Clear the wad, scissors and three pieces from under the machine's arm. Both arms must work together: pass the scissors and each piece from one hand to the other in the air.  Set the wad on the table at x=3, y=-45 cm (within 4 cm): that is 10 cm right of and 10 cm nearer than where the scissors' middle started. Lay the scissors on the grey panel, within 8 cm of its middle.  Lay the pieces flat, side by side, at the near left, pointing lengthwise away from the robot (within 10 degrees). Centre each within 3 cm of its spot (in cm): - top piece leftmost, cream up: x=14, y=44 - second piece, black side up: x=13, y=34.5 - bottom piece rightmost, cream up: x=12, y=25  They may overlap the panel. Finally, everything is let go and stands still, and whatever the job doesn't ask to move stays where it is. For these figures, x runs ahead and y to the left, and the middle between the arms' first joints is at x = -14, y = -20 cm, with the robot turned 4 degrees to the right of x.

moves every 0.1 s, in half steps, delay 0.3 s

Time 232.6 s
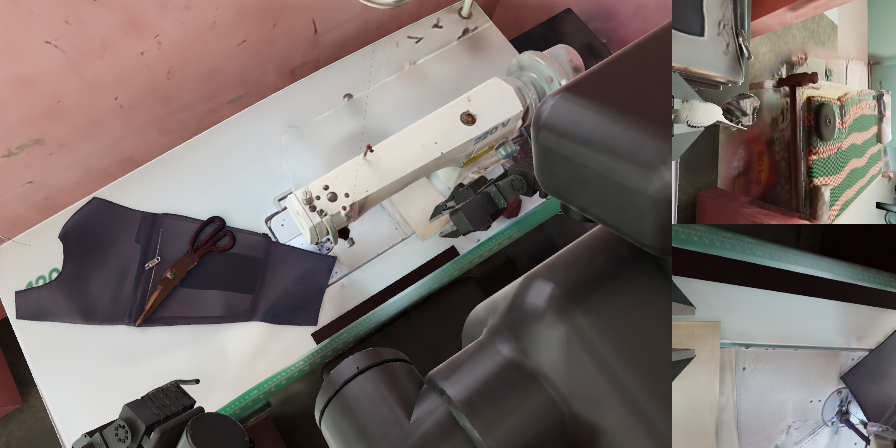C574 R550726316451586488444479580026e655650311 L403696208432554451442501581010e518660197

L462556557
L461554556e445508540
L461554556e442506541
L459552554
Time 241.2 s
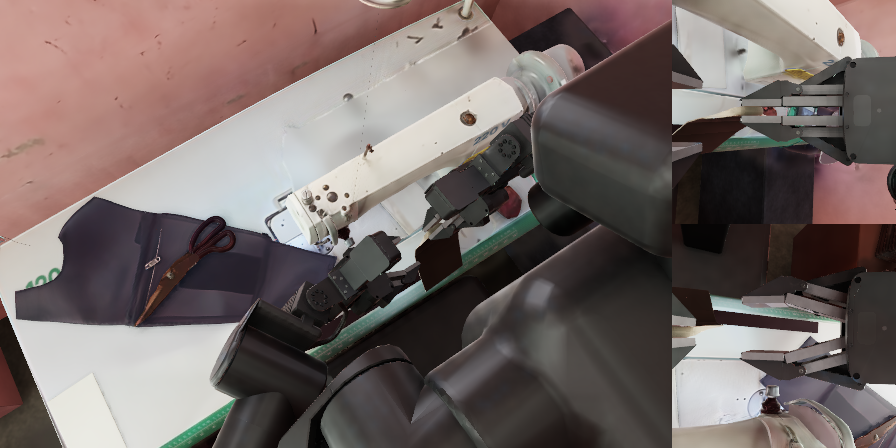C574 R538686302462588473442500581009e630659320 L527689293568554550559501419041e465632187

hold
hold
hold
hold
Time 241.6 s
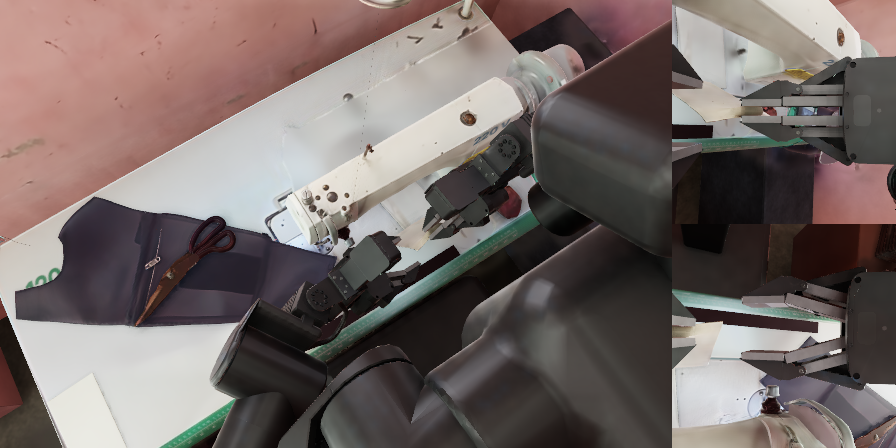C574 R538686302462588473442500581009e630659320 L527689293568554550559501419041e465632187

hold
hold
hold
hold
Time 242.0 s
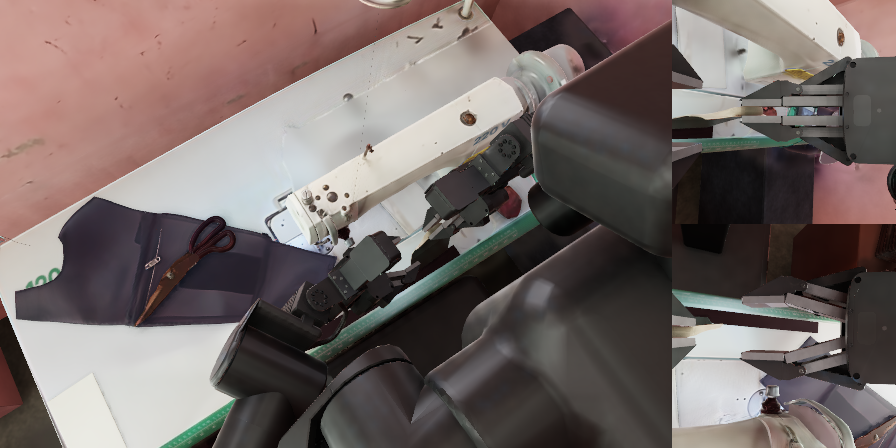C574 R538686302462588473442500581009e630659320 L527689293568554550559501419041e465632187

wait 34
L518512512
L537524527
L548526537501500498495
L550522540501500498495
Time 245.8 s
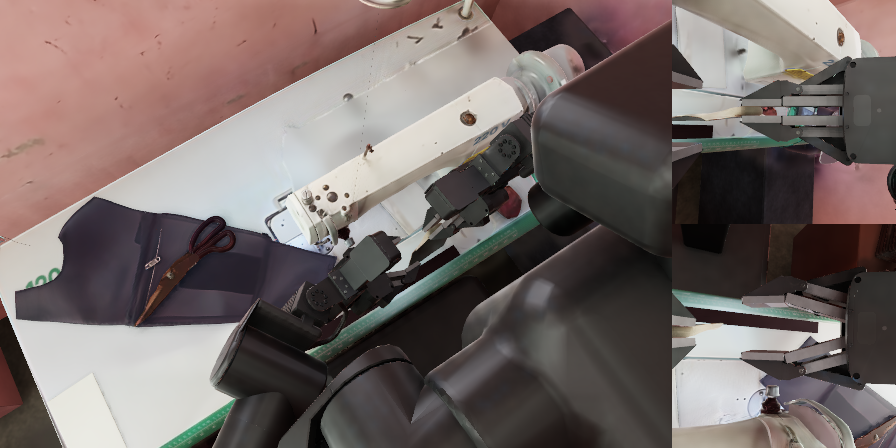C574 R538686302462588473442500581009e630659320 L528689293568554549558501419041e466633188

L546514535
L541504532
L522500517500500500463
L507498507500500500463
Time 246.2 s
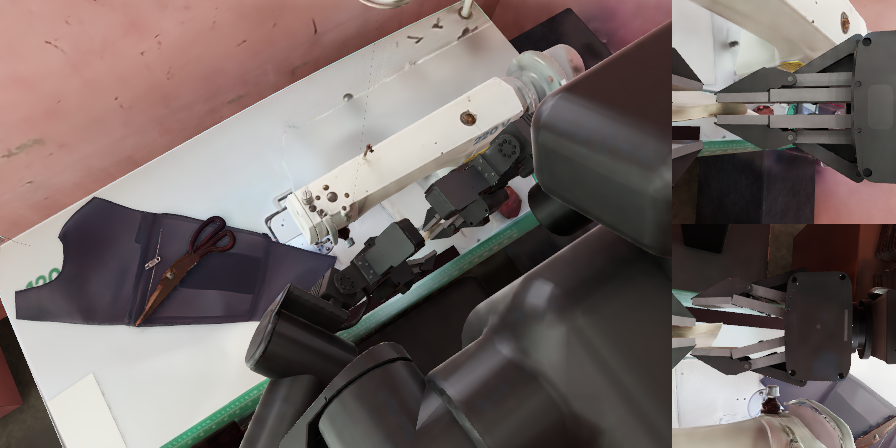C574 R538686302462588473442500581009e630659320 L536694299568555549558501419038e472643192

L500500500500500500474
L503500499500500500489
L503500499500500500490
L501500498500500500490
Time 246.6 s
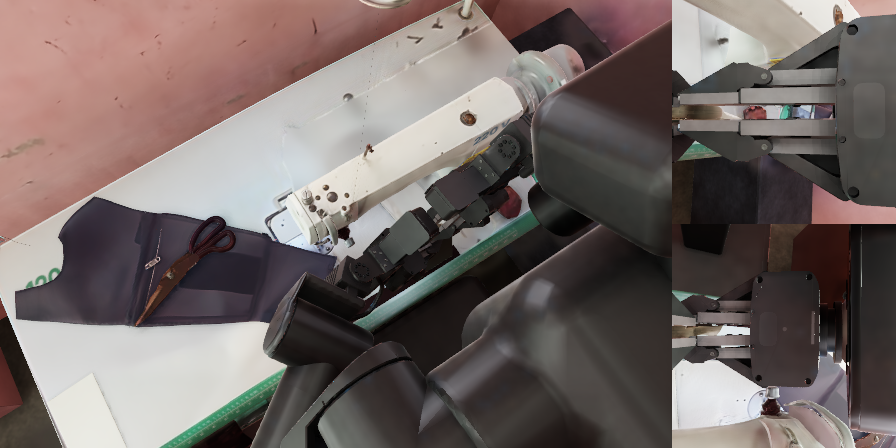C574 R538686302462588472441500581009e630659320 L540695302568555549559501419011e475648196

hold
hold
hold
hold
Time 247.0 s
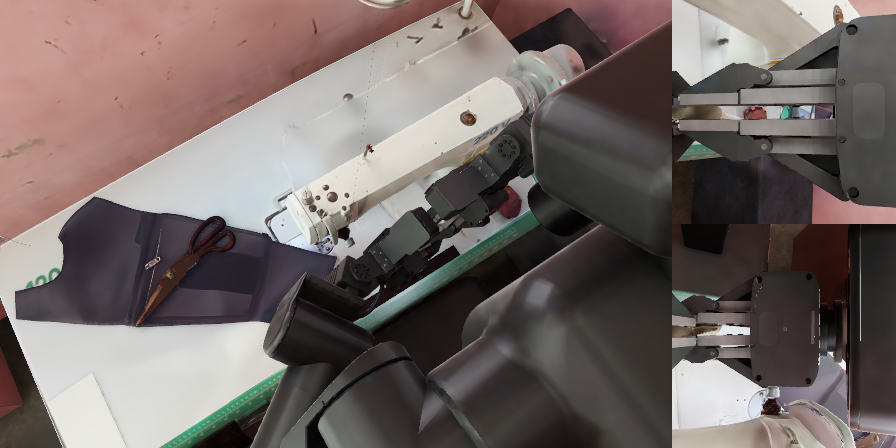C574 R538686302462588473441500581009e630659320 L540695302567555550559501419011e475648196

hold
hold
R500500500500500500518
R500500500500500500518
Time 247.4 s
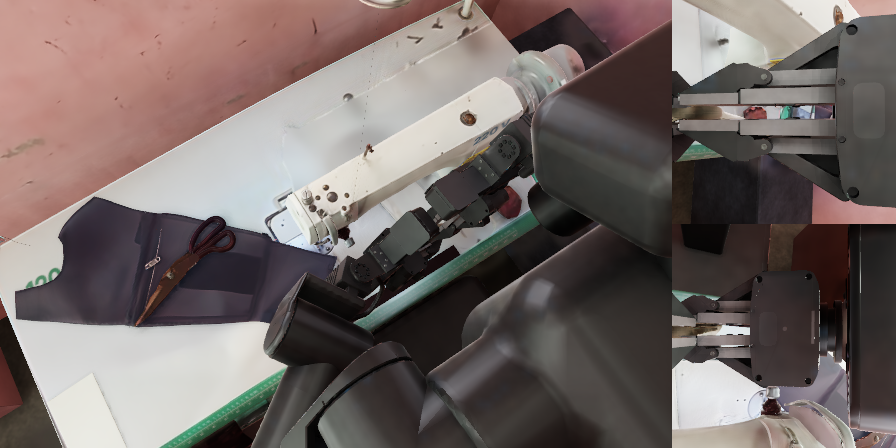C574 R538686302462588473441500581009e630659320 L540695302567555550559501419011e475648196

R499500502500500500515
R501500498500500500505
L498500503
L498500503
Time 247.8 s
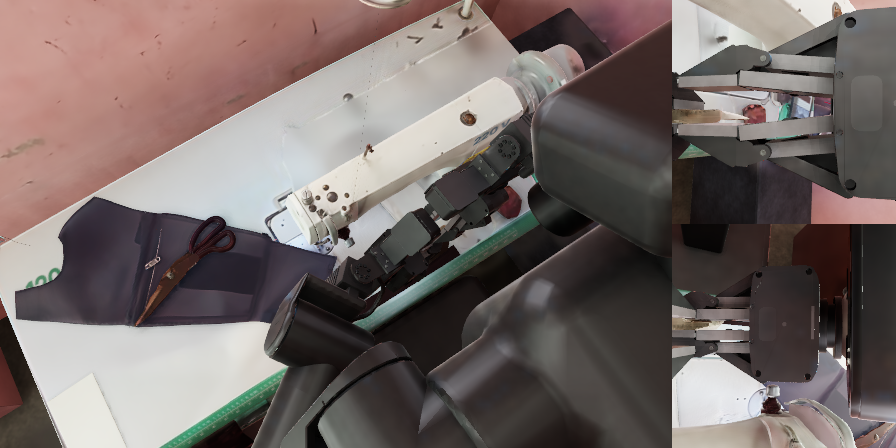C574 R538686302462588473442499581025e630659320 L541694302568555549558501419009e475648195

hold
hold
R525498517
R549494535497502501500
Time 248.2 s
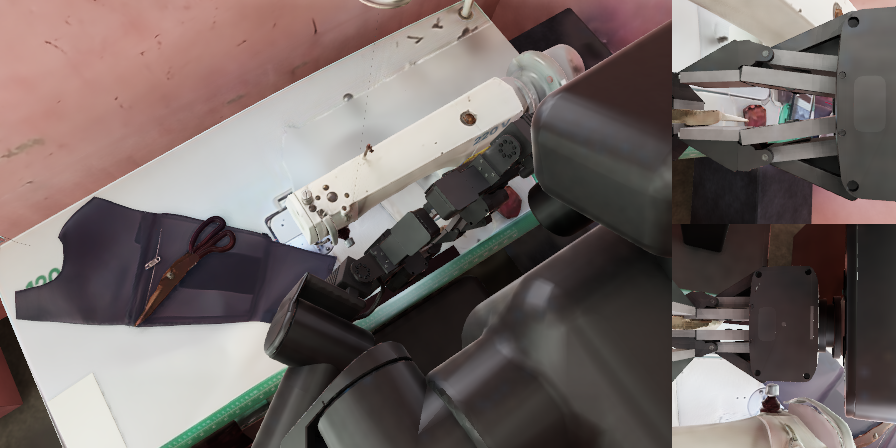C574 R538686302461588473442499581026e631659320 L541694302568555549558501419009e475648195

R548522547497526512493 L471496483501494498491
R538550544494546523493 L441492463501488498491
R535572523489556524487 L406496435496482502491
R525580517486560524491 L392494424496478502491
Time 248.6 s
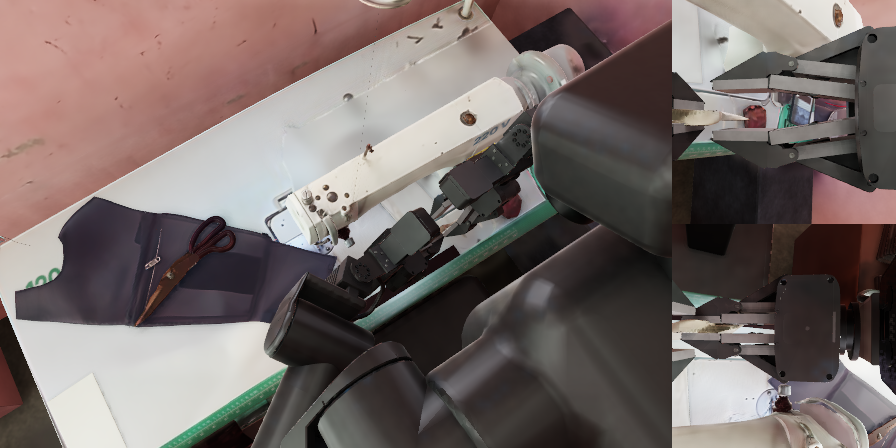C574 R543686308455586475446496584025e641656312 L539693302568553551560501420009e473644193

R517584511486560524490 L383498415496474502491
R515584517489562524494 L384500411494472501491e477364441
R507584522490562522495 L382508414493462500491e535398425
R501584527492562519500 L373506420494444498491
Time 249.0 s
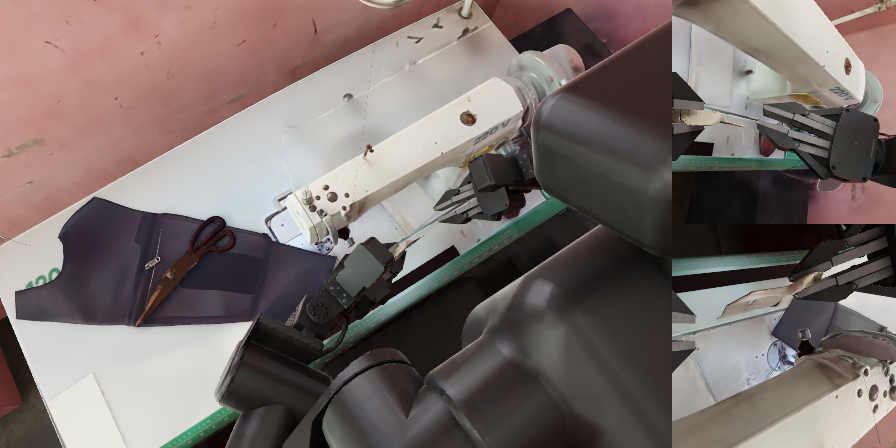C574 R545698313434574490478494597012e655652285 L521690293559552561571502429009e468629182

R490578537498562518496 L370510428493430500491
R484576542499562516500e439516457 L380510442494426498491
R480568542501558513500e443524484 L392504457498426499491e623496449
R474560543502550511500 L393502462498426499491e618508463
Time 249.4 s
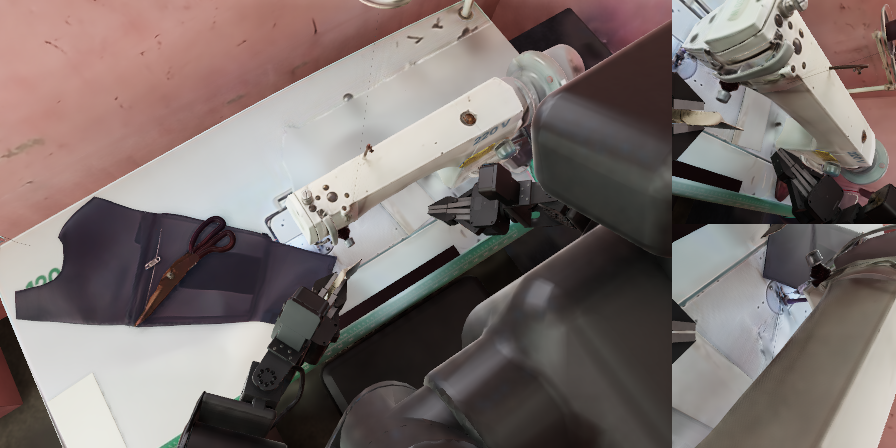C574 R544713319424562520523497597001e650649261 L497689280538553576589502454009e475611169

R478532522502528508500 L396498469501426498491
R490512508501508503500 L397496475502428501491
Re529508536 L403498476500430500491
Re538508547 L407498481501430498491
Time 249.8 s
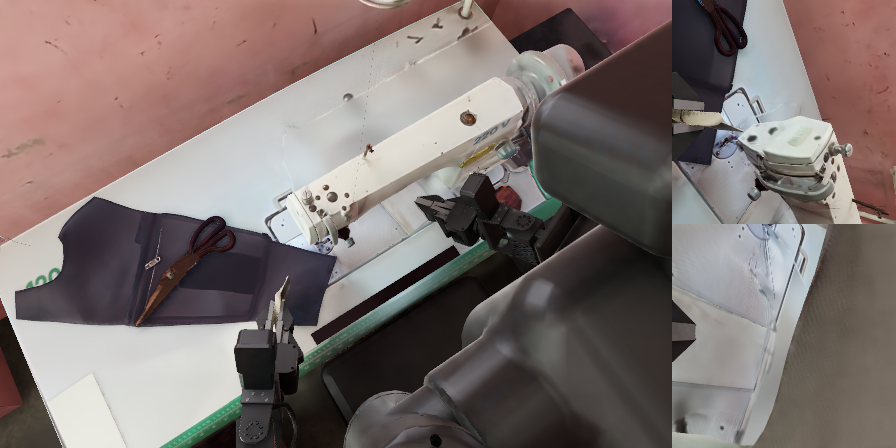C574 R540725327431555548557500582000e639652255 L474691271495555584600500505009e497610159

L408498487503430499491e574578525
R496496499 L410496491503430502491e569596541
Re526504537 L410494495506428502491
Re534504549 L412494499506430502491
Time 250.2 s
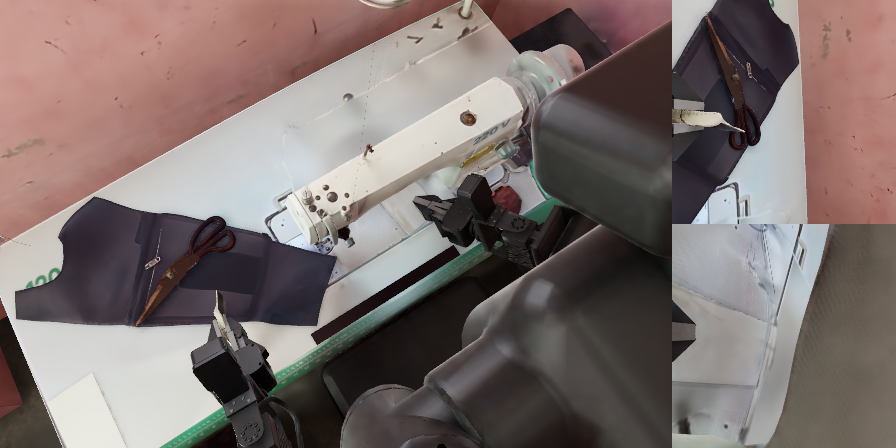C574 R540726328432554549559500581000e641654260 L454691265454556569584501554009e511618160

L412496502504430501491
L412498502504430501491
L412496506506430502491e466602605
Re522502539 L413498507506430502491e446590613
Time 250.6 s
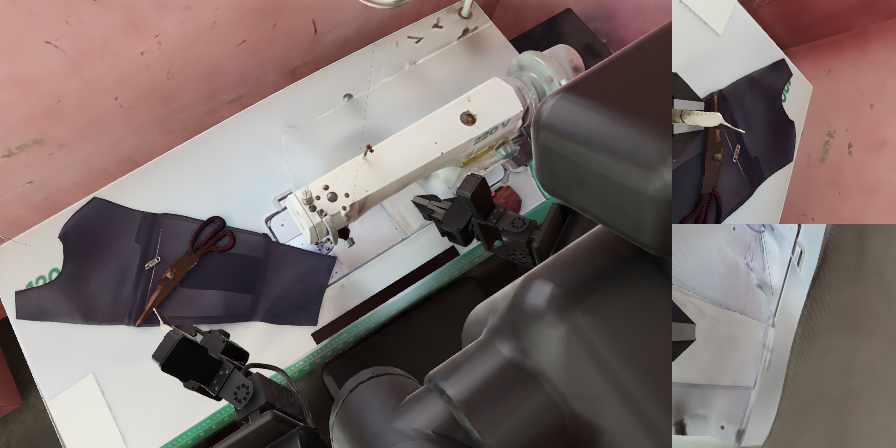C574 R539725328432554549559500581000e644654264 L434692261423555532540503592009e520640174

Re524502540 L411498508505432503491
L411498508506432502491
L413498507506430502491
L411496503506430502491e423532653
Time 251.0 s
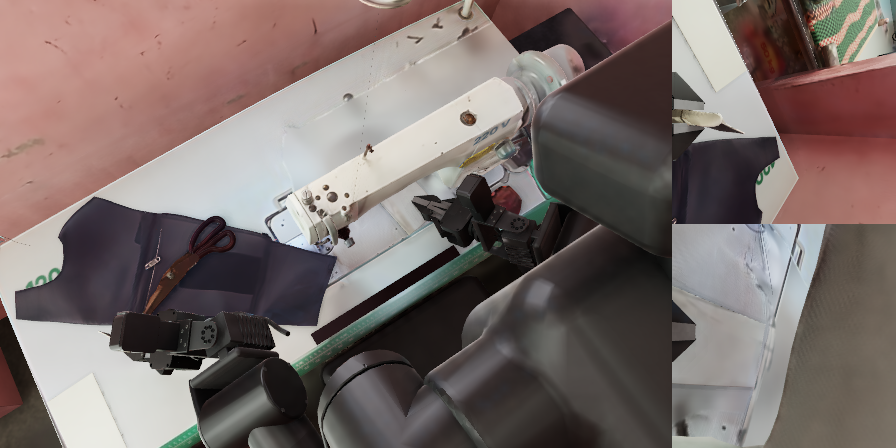C574 R539725328432554550559500581000e645655266 L419693258416554495495503600009e515657193

Re513500523 L435510497504444501491e435514613
Re514502526 L454518486503456502491
L493538471502476501491
L520550463501494498491
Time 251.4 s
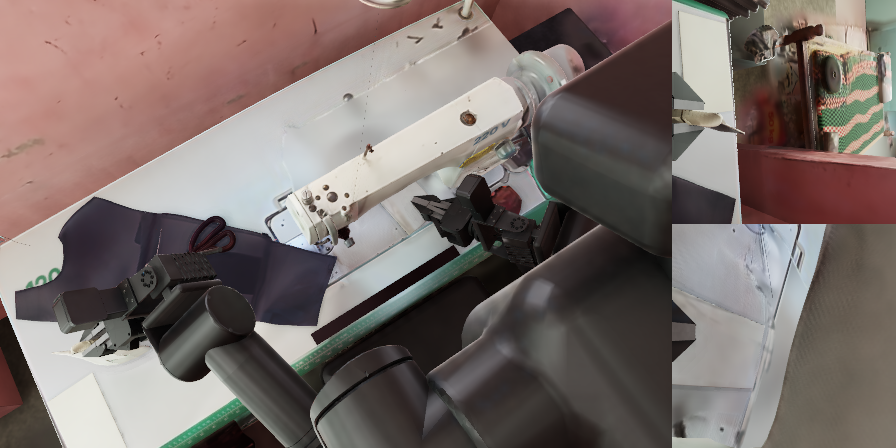C574 R539726327432554550559500581000e646655269 L402694257430554454445501584009e506667220

L536560449
L539562442
L540560443e528494447
L542562441e523492443
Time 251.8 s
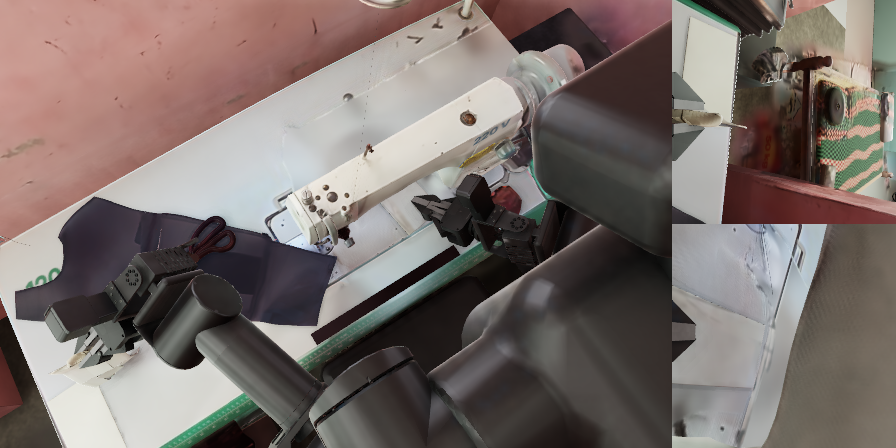C574 R539726328432554549559500581000e647655271 L402701252434554448438499578009e504668225

Re507500514 L539560442
Re506500516 L539562442
L539562444
L541560446e510488456
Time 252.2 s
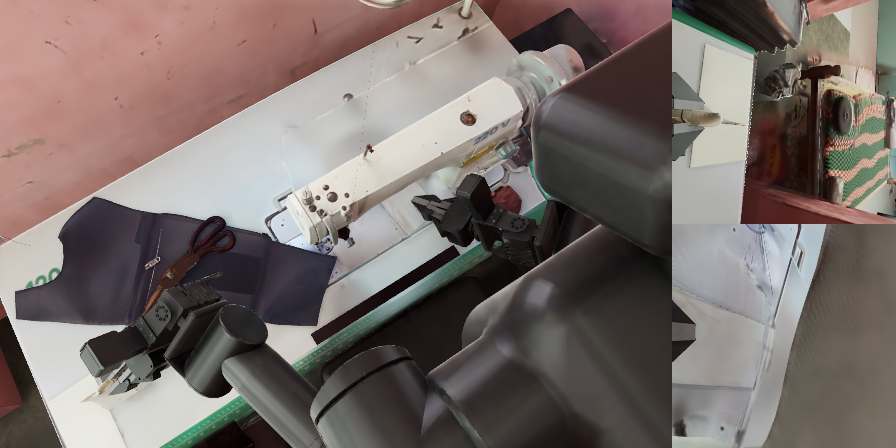C574 R539725328432554549559500581000e648655271 L409712241434554448437499578009e510667216

L532558459e492490461
L529566467496500492491
L527560477498500489491
L521538487498500492491e499498494
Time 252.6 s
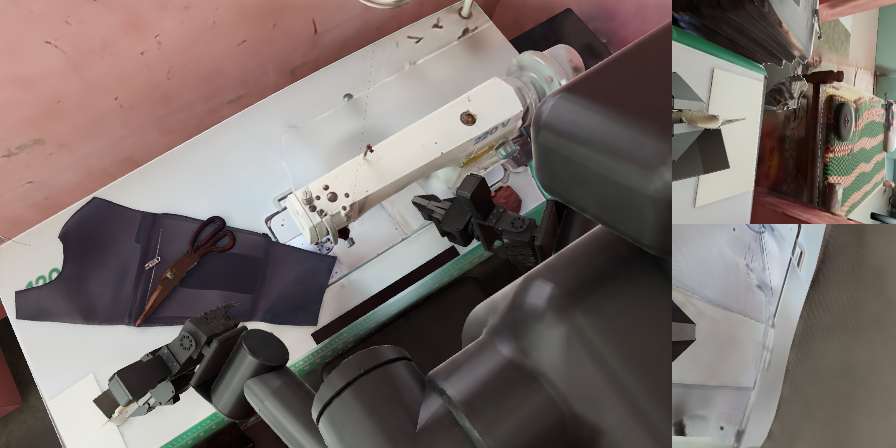C574 R539725328432554549559500581000e648655273 L414719233432552448437496578010e514666210

L503504499
hold
hold
hold
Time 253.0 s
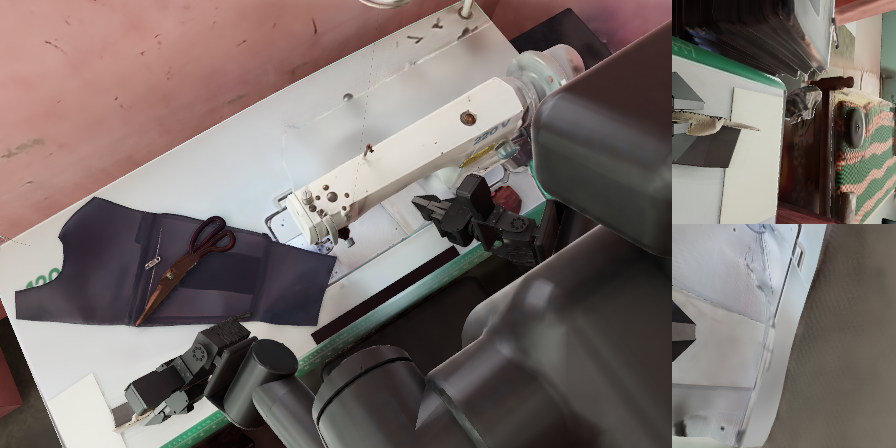C574 R539725328432554549559500581000e648655273 L417728230435554447437500578010e514665208

hold
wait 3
L493474510
L487450520
L477430531
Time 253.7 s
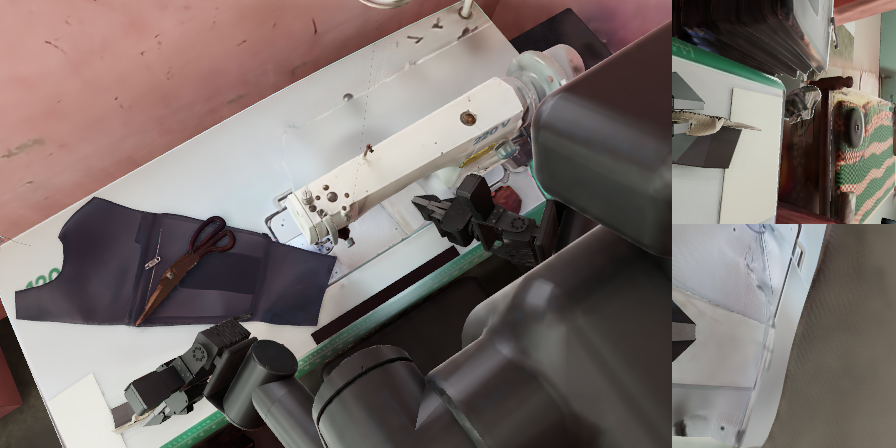C574 R539726328432554549559500581000e649655273 L417728229435554447437500578010e513665207

L476426532e469494489
L470426538e463498497
L467428546
L465436549
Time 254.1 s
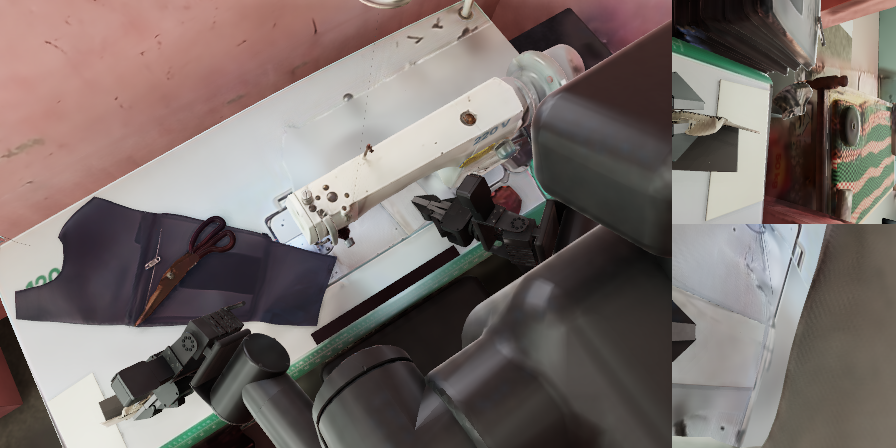C574 R539725328432554549559500581000e649655273 L416718233436555447437501577010e511664206

L462442549
L458450552
L457452553e485514567
L460456553
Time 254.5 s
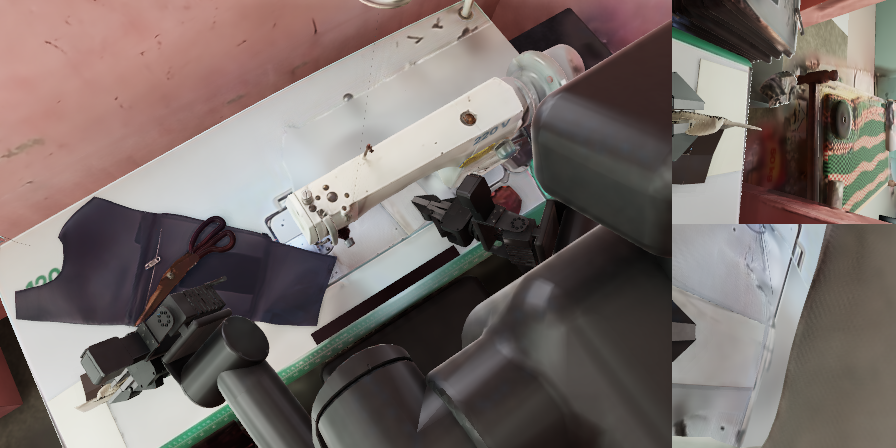C574 R539725328432554549559500581000e649655273 L410706241435554447437501578010e504664208

L462458554
L464460551
L465462549
L477476531
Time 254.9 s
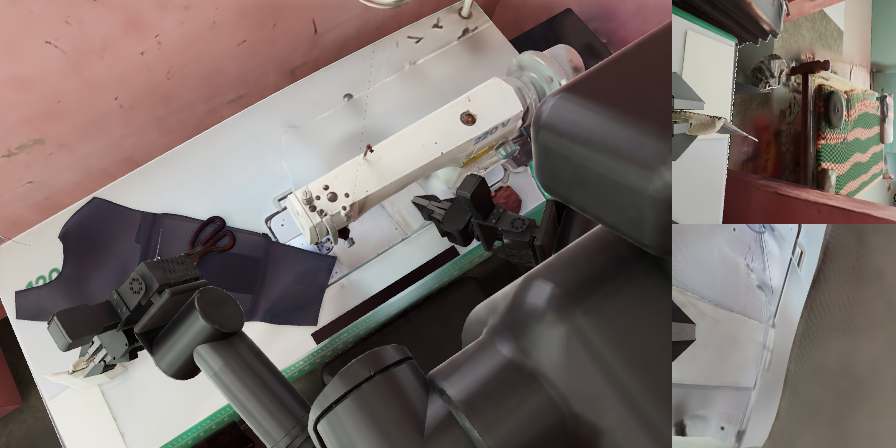C574 R539725328432554549559500581000e649655273 L402697251434554447438501578010e500666219

L491488513
hold
hold
hold
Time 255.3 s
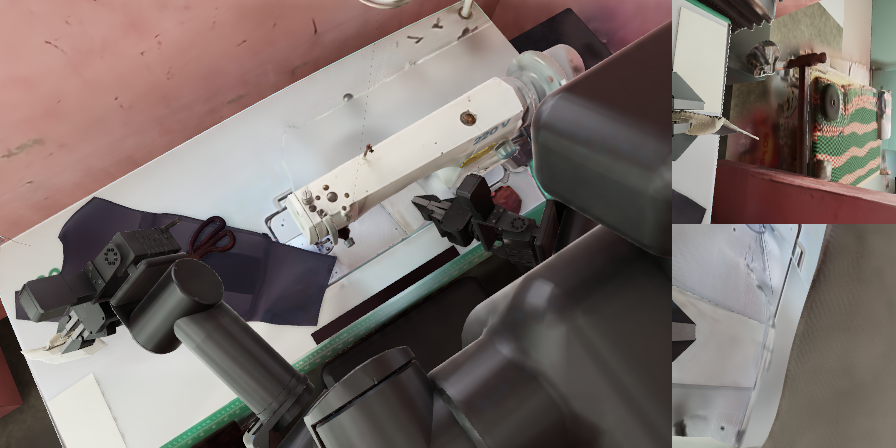C574 R539725328432554549559500581000e649655273 L397692258434554447437500578010e497667229

hold
hold
hold
hold
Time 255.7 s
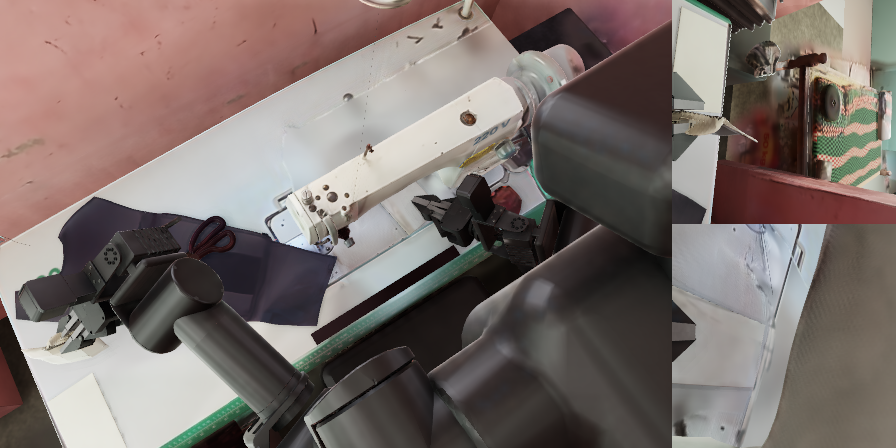C574 R539725328432554549559500581000e649655273 L397692258435554447437500578010e497667229

hold
L501514498500492500491
L504530498500484500491
L509540497501482498491
L510538492501484498491
L517532478501492498491
L527528467
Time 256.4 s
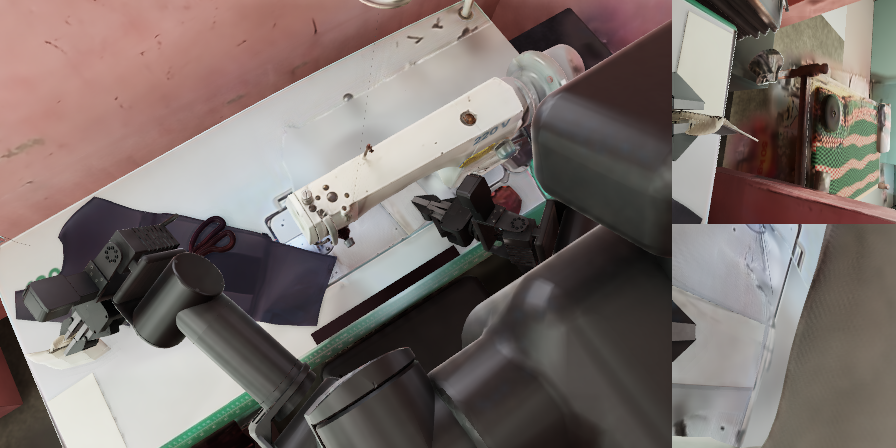C574 R539725328432554549559500581000e649655273 L397695257438554443432500573010e498667232

L533534454
L534544453
L535550451
L538552451
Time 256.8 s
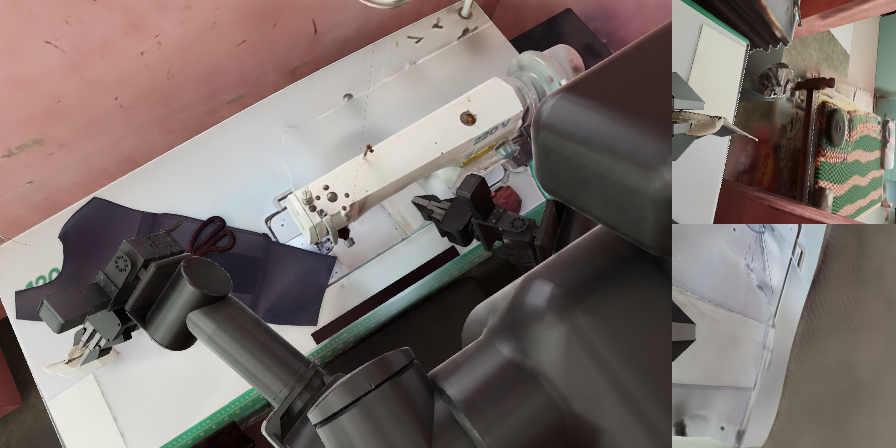C574 R539725328432554549559500581000e649655273 L401701253441554440428499570010e501667232

L538552451
L538554451e519496453
L539554449e514494450
L534552448
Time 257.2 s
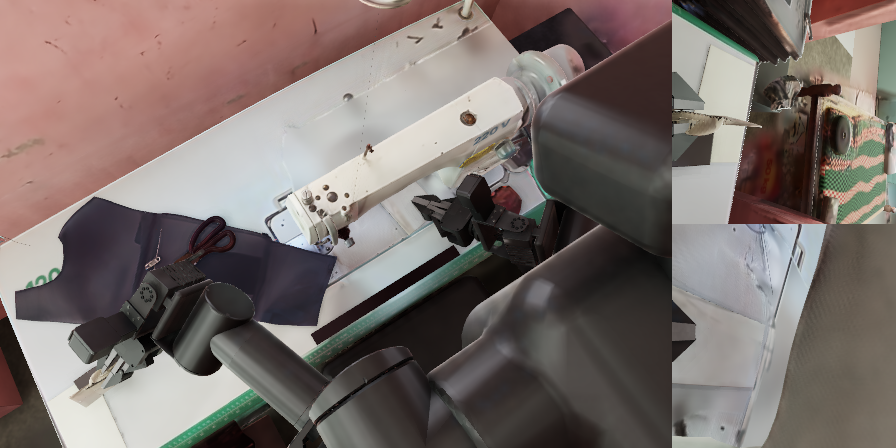C574 R539725328432554549559500581000e649655273 L407710244441554440428499570010e508668226

L534552453
L535552454
L528548466e496494471
L518544476e481494475
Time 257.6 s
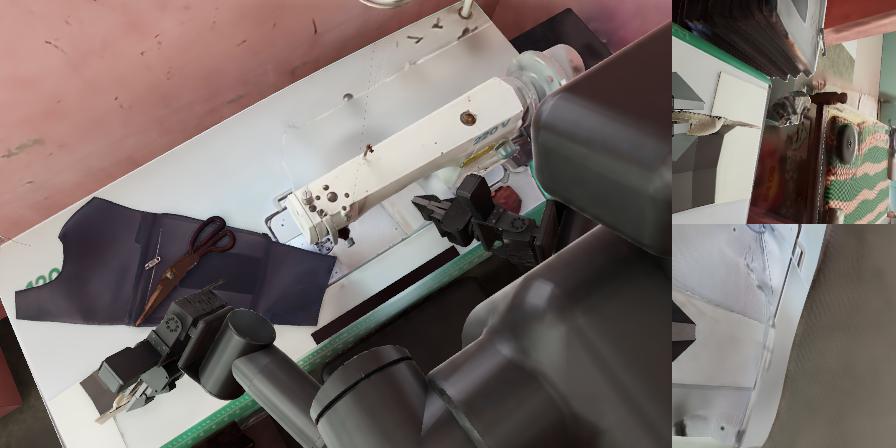C574 R539725328432554549559500581000e649655273 L414719235441554440428499570010e512667218

L502522489
L501508496
hold
hold
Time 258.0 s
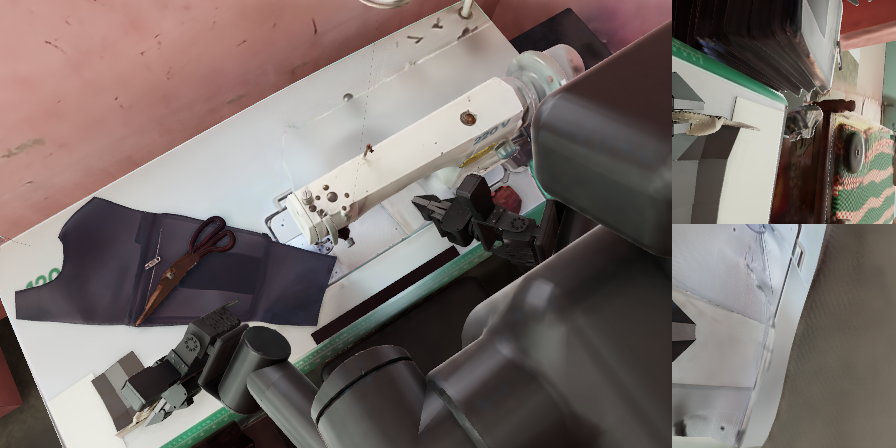C574 R539725328432554549559500581000e649655273 L418728229442555440428500569010e512666214

hold
L512502501498510499491
L522502503498518499491
L520502499498512499491
L508500496e494494479
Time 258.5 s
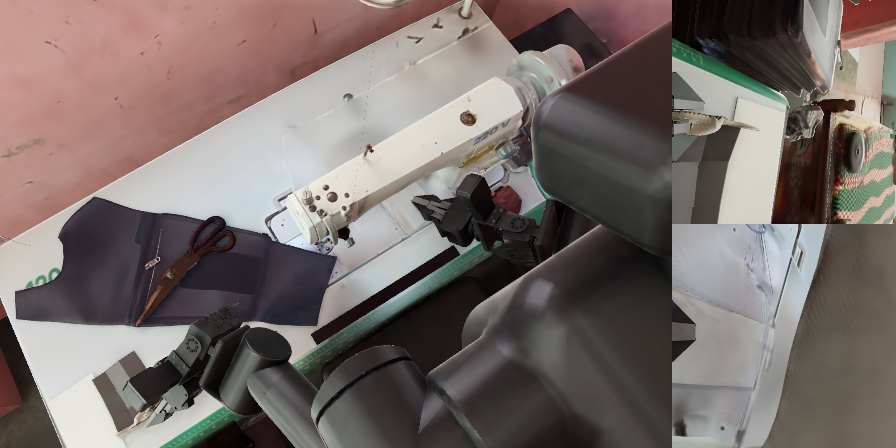C574 R539725328432554549559500581000e649655273 L418728229441555440429500570009e512666213

Le489496488
hold
hold
hold
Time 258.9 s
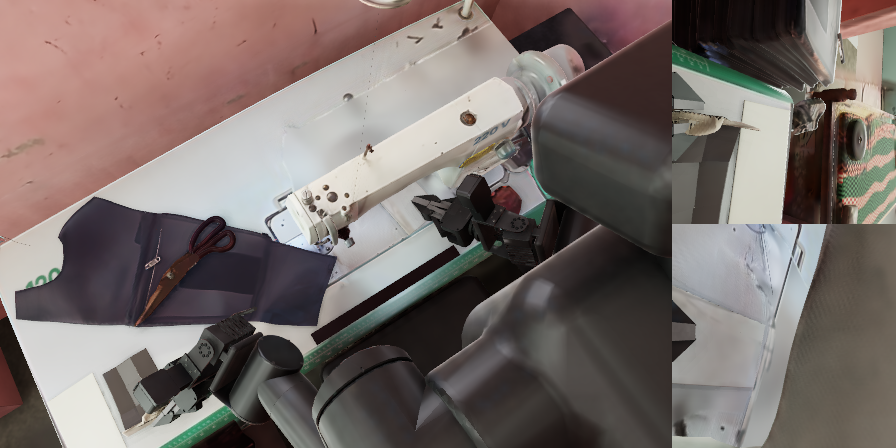C574 R539725328432554549559500581000e649655273 L421728229438555444433501575009e514665209

R493516507 L505502496500500500514
R484530513 L508502491500500500512
R482528512 L511500488500500500530
R487518508 L509500489502500501523e486490474
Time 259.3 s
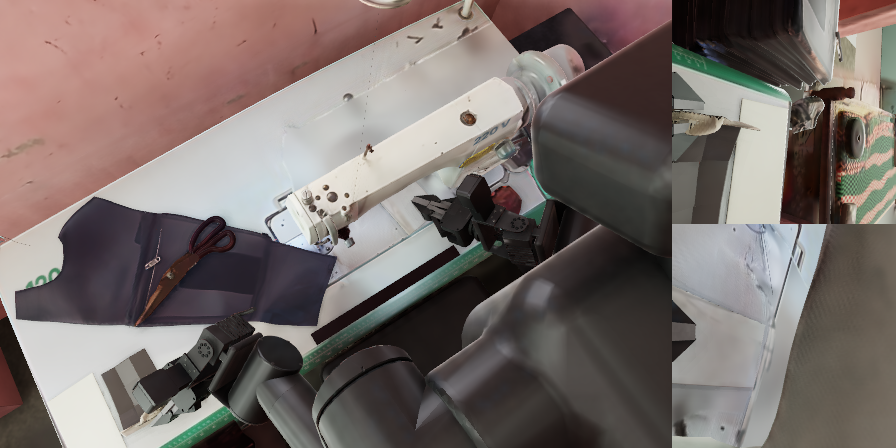C574 R539726328432554549559500581000e648655273 L421728229437554444434501575010e513665208

R493512503 L509500489502500501537e483490472
R496510499 L505498489497502501526
R498506496e501502513 L511494483498502499534
R500506493e506500513 L513486480500500500522
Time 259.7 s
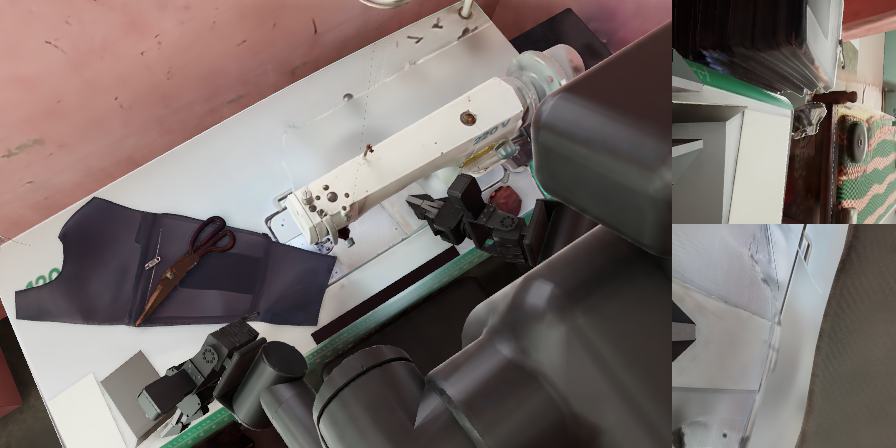C574 R537731330432554550559500581000e645658275 L423729227438555444433500574041e514664205

R501506484 L520462473500506500514
R502506475 L523442469501510498500e512460424
R503506471 L520418484502532494500e506430386
R504506469 L513400506504554491500
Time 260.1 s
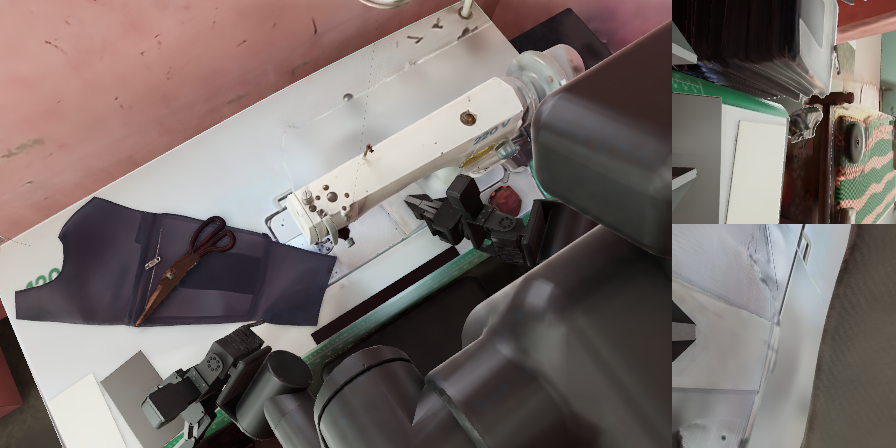C574 R537731330432553550559500581000e645658276 L425726224437554445434500575077e514661199

R502506475 L521404523503564492500
R502506482 L528418533501568496500
R506486487499492494514 L543446550499570497500e500398423
R511468488501486491506 L549460559499570502500e500410442
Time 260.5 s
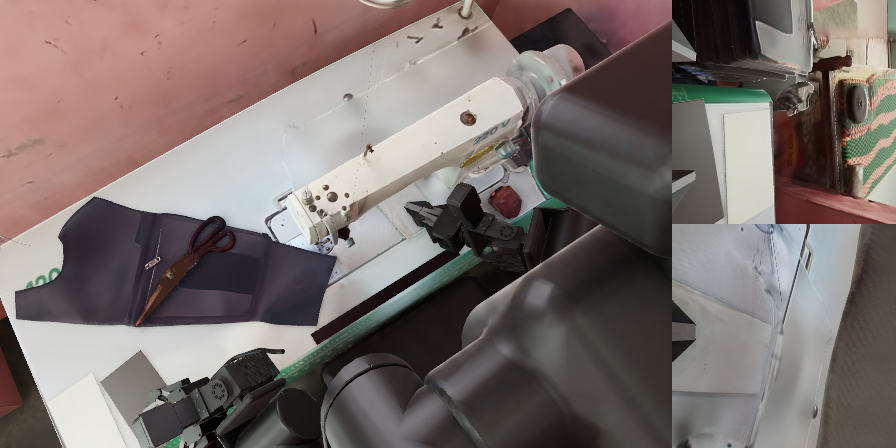C574 R537731326432553550559500581000e645657275 L428710225428559465456500590079e514648180

R512472489507462486506 L556470561499568502496
R516488487511442476500 L555472565498570503500
R521494494514436471506 L557474566498570503495
R515488496515436474505 L558476568498570503500
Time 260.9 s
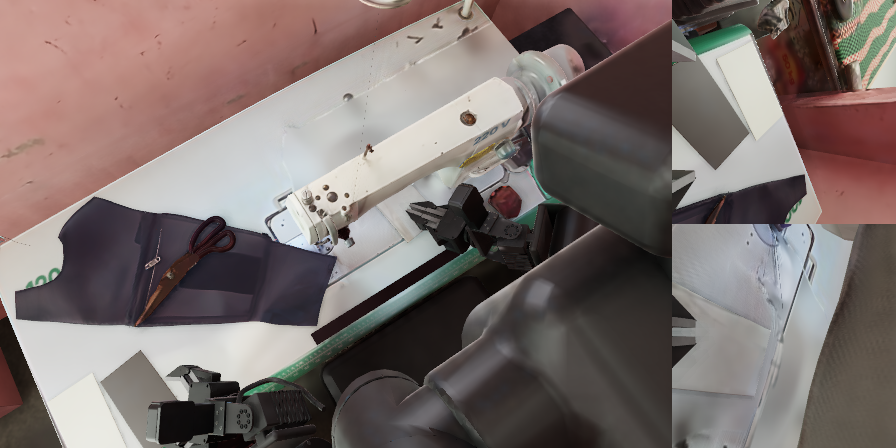C574 R538728324430556544551497586006e649656278 L436699237419559505505498600079e512628164

R513490494515434474508 L559476566499570504500e458436487
R515492496515434474506 L559476563501570503500e459442492
R514490497515434474508 L563480554499568502500
R514492497515436474506 L565482550499570504500
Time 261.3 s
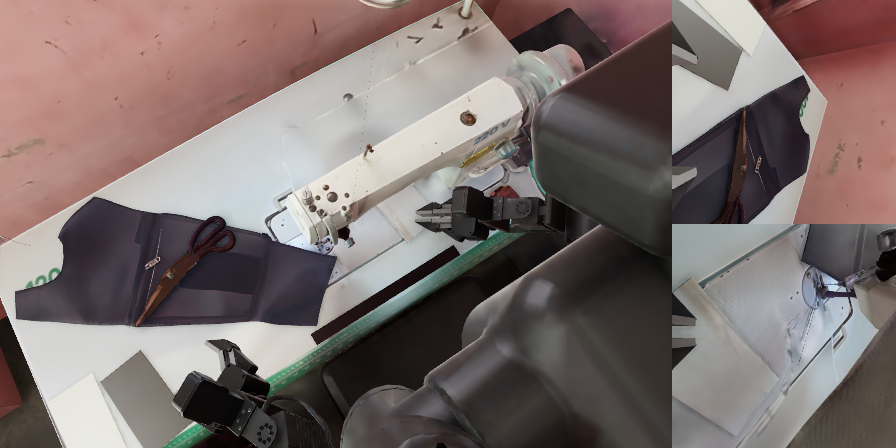C574 R542728320428568516506483598010e656652297 L447693252430556544553499585075e503613159

R513490499515436474508 L570486546499570502500
R514492497515436474506 L572490540499570502500
R505492503510462485500 L577492537499570502500e452478514
R497496505504488498500 L578494530499570502500e456488516
